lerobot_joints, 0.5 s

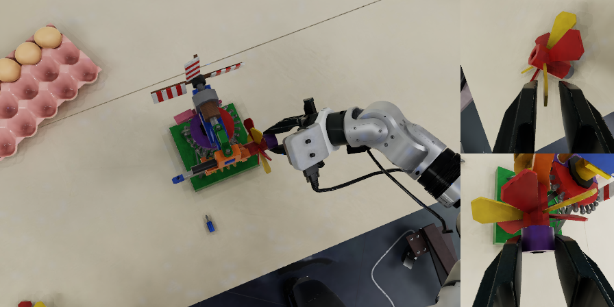R joints -56 -63 46 8 23 -7 47, 337 -87 110, 31 73 -61, 87 5 49, 24. L joints -16 110 -81 -1 -53 -32 16, 172 384 48, 68 7 -73, -48 -71 -52, 17. Camera 141 53 829, 26 -9 -96, -33 -94 0
{"right_j1.pos": -55.7, "right_j2.pos": -63.3, "right_j3.pos": 45.8, "right_j4.pos": 8.3, "right_j5.pos": 22.7, "right_j6.pos": -6.7, "right_j7.pos": 46.7, "right_grip.pos": 29, "left_j1.pos": -15.5, "left_j2.pos": 110.1, "left_j3.pos": -81.2, "left_j4.pos": -0.7, "left_j5.pos": -52.7, "left_j6.pos": -31.9, "left_j7.pos": 16.0, "left_grip.pos": 21}

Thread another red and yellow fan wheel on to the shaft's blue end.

{"right_j1.pos": -55.7, "right_j2.pos": -63.3, "right_j3.pos": 45.8, "right_j4.pos": 8.3, "right_j5.pos": 22.7, "right_j6.pos": -6.7, "right_j7.pos": 46.7, "right_grip.pos": 0, "left_j1.pos": -16.4, "left_j2.pos": 109.0, "left_j3.pos": -80.3, "left_j4.pos": 0.1, "left_j5.pos": -52.9, "left_j6.pos": -30.7, "left_j7.pos": 15.5, "left_grip.pos": 17}
